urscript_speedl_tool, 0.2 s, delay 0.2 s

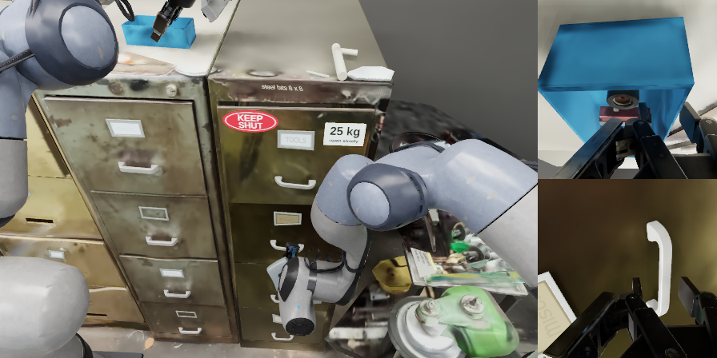R 64 942 690, -3 39 92, -19 90 -39, 42. L -287 334 935, -60 79 13, -15 5 -99, 36. Camera 1828, 0 67 74, 100 0 0

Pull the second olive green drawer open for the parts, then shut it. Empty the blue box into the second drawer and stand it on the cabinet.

speedl(in_tool([-0.001, -0.015, 0.002, 0.00, 0.00, 0.00]), a=5) # right
rq_move(131) # right
speedl(in_tool([0.000, 0.000, 0.000, 0.00, 0.00, 0.00]), a=5) # left
rq_move(152) # left
